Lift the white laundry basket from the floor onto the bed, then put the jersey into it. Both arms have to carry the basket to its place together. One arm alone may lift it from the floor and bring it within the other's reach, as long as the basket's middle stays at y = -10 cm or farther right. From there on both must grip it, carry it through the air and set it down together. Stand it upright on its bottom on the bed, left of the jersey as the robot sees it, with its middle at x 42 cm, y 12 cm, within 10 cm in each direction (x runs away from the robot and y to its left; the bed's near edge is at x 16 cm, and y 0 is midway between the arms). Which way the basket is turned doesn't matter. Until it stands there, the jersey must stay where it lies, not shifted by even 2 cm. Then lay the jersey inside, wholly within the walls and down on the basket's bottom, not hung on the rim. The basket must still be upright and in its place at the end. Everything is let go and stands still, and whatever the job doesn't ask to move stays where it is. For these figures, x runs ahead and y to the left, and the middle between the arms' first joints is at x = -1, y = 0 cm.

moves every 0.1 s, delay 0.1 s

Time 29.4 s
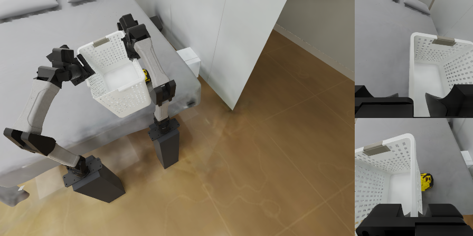C558 R444656433465575556590511542010 L391661411489559580586466537063

L500499496503499499496
L500497496503500499492
L500497496503500499500
L500497497503500500496
L500497497503500500495
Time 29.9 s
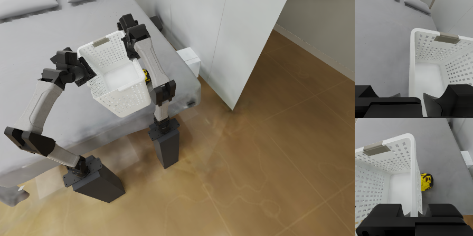C558 R444655434465575556590511542010 L392665412488559580586466538053

L500494496
L499493494
L499492494
L500492494
L499492494
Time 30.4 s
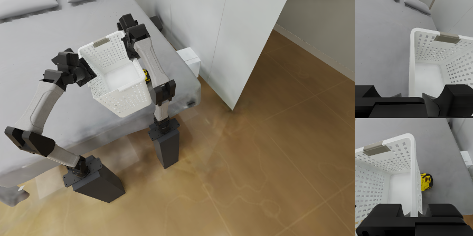C558 R444656434465575556590510542010 L392666413488558580586466538050

L499492494
L499492495
L500494497
L500497498
hold
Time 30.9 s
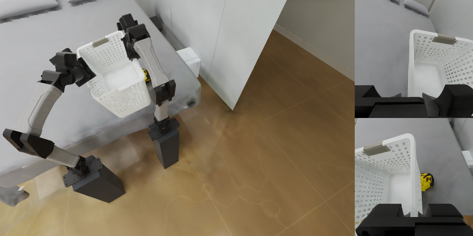C558 R443656434464575555590512542010 L392664411488557582586465537050

hold
hold
L500500500500500500460
L500500500500500500460
L500500500500500500465
L500500500500500500487
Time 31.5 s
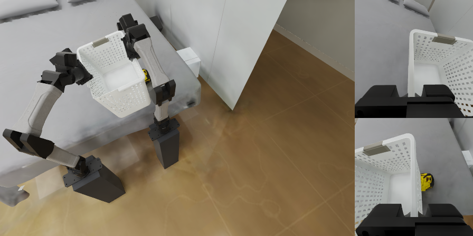C558 R443656434464575555590512542010 L392664411488557582586465537012

L500500500500500499490
L500500500500500499490
L501500500500500499490
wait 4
R490503500500501501490 L489500499499500500490
R479505500499500502490 L479500499498500501490
R467509499497501503490 L467500498497501502490
R459515498493501503490 L460501498496501504490
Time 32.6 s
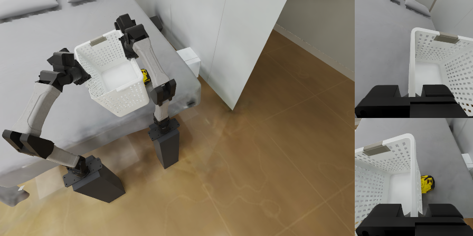C558 R440655434463573557590511543010 L388664411488557581585464538010

R459517498492501503490 L460502499496501504490
R459516499492501503490 L459501499497502505490
R460514498493502504490 L459499500498503505490
R457514498494502504490 L457498500497503505490
R470510499495502503490 L470497501498503505490
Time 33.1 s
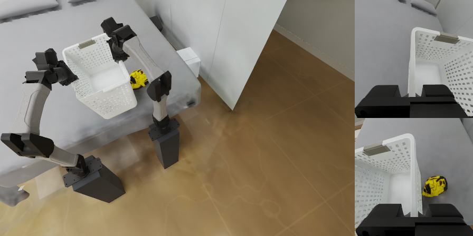C558 R422660433460575552588517544010 L371665410485561578585469541010

R471509500495503502490 L470496503498503505490
R468508501496503502490 L466496506499503504490
R461510502496503503490 L459497505498503505490
R471511502496503502490 L469499505498503504490
R472513502496503502490 L470502506498504504490
